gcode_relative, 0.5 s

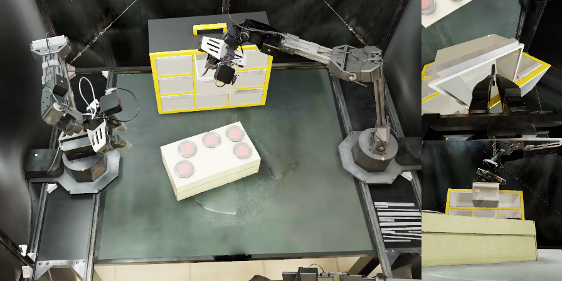R 206 66 262, 22 46 -86, 4 88 48, 11. L -56 305 265, 14 -68 -72, 97 23 -2, 61. Camera -747 101 1264, 56 -3 -83, -4 -100 0

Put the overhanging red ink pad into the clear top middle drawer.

T1 G91 G1 X0.9 Y0.0 Z0.4 A-0.7 B-0.2 C0.1 S24.0
T2 G91 G1 X-0.1 Y0.5 Z-0.3
